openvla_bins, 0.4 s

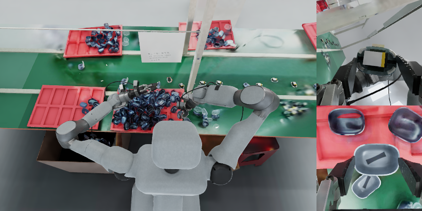R 160 64 1286, -25 42 87, 16 -87 47, 62. L -6 -124 1127, 94 -30 -16, -22 -18 -96, 53. Camera 1247, 0 -47 -88

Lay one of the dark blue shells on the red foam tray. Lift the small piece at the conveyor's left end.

128 128 128 128 128 128 119 148 135 112 120 144 125 99
